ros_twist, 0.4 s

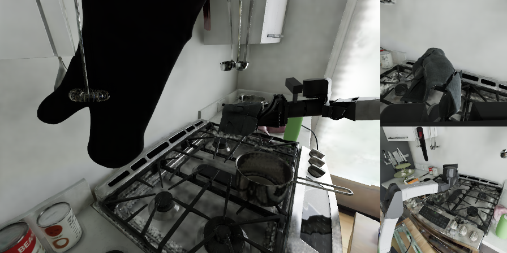R 622 -72 237, 92 35 -16, 36 -93 7, 14. Camera 504 547 508, 51 -74 -43, -83 -56 -2

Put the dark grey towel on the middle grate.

twist: {linear: {x: 0.061, y: -0.022, z: -0.014}, angular: {x: 0.05, y: 0.00, z: 0.14}}
gripper: {position: 0.000}
